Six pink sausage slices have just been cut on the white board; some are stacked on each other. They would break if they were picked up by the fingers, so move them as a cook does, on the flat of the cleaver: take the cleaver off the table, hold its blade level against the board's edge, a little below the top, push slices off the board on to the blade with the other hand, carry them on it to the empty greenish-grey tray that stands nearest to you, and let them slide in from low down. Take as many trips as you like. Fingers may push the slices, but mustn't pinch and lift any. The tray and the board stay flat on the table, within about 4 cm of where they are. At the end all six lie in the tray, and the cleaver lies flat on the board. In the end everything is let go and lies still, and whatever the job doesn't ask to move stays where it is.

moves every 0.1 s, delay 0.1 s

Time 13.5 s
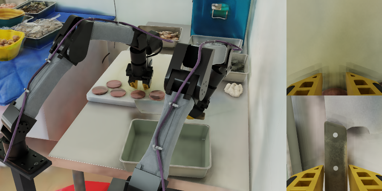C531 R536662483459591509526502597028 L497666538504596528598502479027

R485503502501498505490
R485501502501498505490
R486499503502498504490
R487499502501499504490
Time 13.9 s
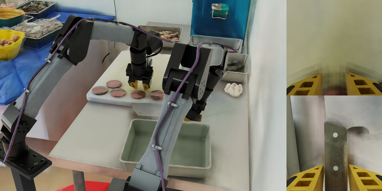C531 R533665484459591508524502597028 L497666538504596528598502479027

R489497501501499505490
R492494502501500504490
R493494501501500504490
R493494501501500504490
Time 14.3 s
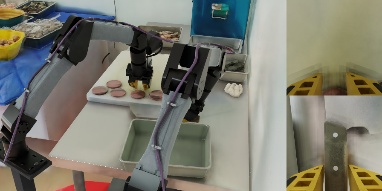C531 R532665484459591507523503597028 L497666538504596528598502479027

R493494501501500504490
R494494501501500504490
R494494501501500504490
R496495500
R497496499
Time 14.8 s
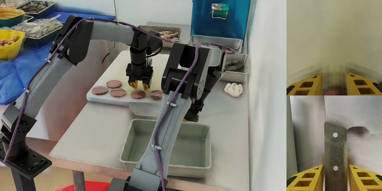C531 R531665484456590508523502597028 L497666538504596528598502479027

R499496499
R500497499
R500497500
hold
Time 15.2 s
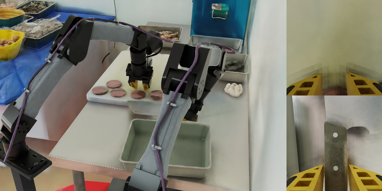C531 R530664484455589508523503597028 L497666538504596528598502479027

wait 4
R501504499
R500507499
R500507499
R500510499
R500513499
R500516499
